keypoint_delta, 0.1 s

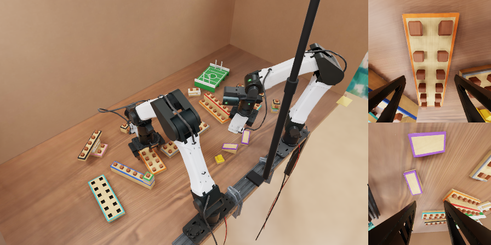R 245 819 825, 0 97 24, -89 -11 45, 53. L -153 884 712, -2 100 2, 85 1 53, 91. Camera 912, 0 70 71, 100 0 0

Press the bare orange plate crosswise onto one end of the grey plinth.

R484487523476506470520500510 L501511500510498498501501495
